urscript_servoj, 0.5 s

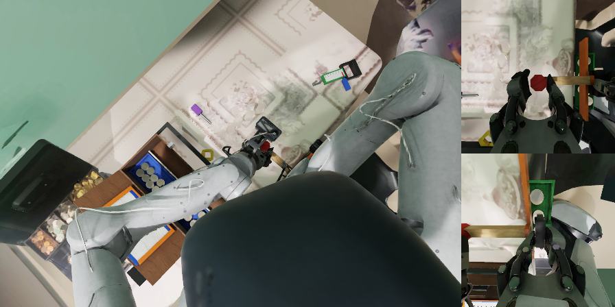R joints 17 -69 -67 -127 139 -3 -47, 193 -204 58, 7 -13 -99, -87 -49 0, 18. L joints 33 -75 6 -91 35 22 -31, 324 -138 82, 31 -59 -74, -87 -49 3, 30. Camera 190 20 1054, 15 -5 -99, -32 -95 0
servoj([0.2984, -1.1979, -1.1733, -2.2178, 2.4314, -0.0569, -0.8281]) # right
rq_move(217) # right
servoj([0.5805, -1.3147, 0.1057, -1.5942, 0.6091, 0.3761, -0.5452]) # left
rq_move(191) # left

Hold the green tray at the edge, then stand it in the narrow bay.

rq_move(255) # right
servoj([0.5489, -1.2809, 0.0763, -1.5712, 0.5846, 0.3168, -0.5411]) # left
rq_move(255) # left
